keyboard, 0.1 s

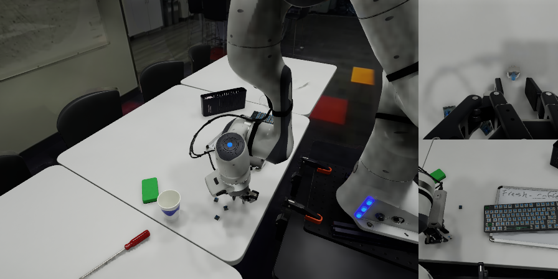R 93 670 537, 15 94 30, 90 0 -45, 34. Camera 689, -1 60 80, 100 2 0

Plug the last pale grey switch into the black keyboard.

> x27
